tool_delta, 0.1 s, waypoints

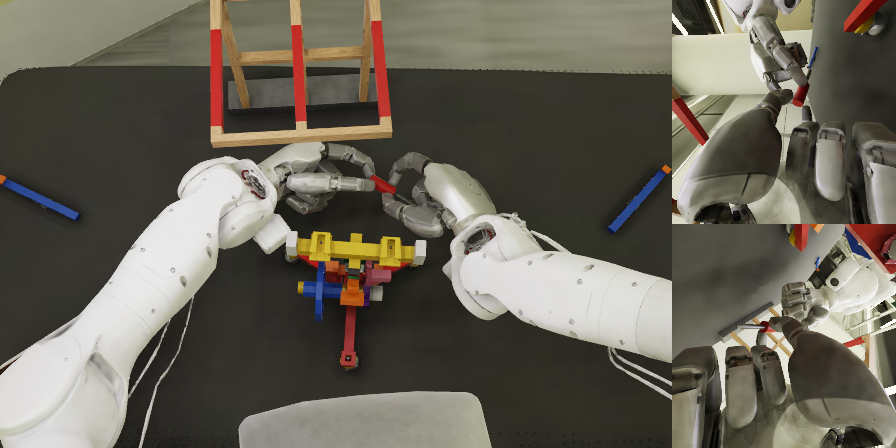R 75 900 357, -73 64 26, -41 -9 -91, 13, tips -45 -81 193, -43 -99 194, -28 -73 100, -8 -77 94, 10 -85 84. L 47 895 368, 96 15 -23, 6 69 72, 25, tips -48 76 193, -47 108 191, -28 77 99, -7 79 94, 11 85 83. Camera 1015, 0 95 32, 100 0 0

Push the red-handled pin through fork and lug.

R500499500500500500487m500500500 L501500505500500500502t500501500i500499500m500500500r500500500
